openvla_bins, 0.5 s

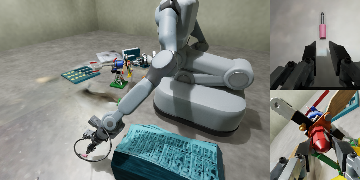R -32 -264 1363, -97 7 23, 24 21 95, 33. L -260 344 776, -53 69 50, 32 -38 87, 20. Camera 770, 1 -84 -54

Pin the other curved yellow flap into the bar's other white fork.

159 126 126 136 122 123 83 128 128 128 128 128 128 52
